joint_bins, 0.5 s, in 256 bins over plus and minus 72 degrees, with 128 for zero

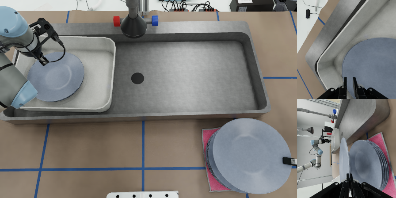R joints 15 -114 84 51 91 100, 217 -474 154, 20 91 -37, -8 -36 -93, 4. L joints -52 -117 -90 -95 -103 -3, 642 416 118, 27 25 -93, -67 -64 -37, 18. Camera 193 -13 801, 35 -2 -94, -2 -100 2

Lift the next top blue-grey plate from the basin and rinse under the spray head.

129 128 128 128 128 128 0 124 124 144 117 120 132 53
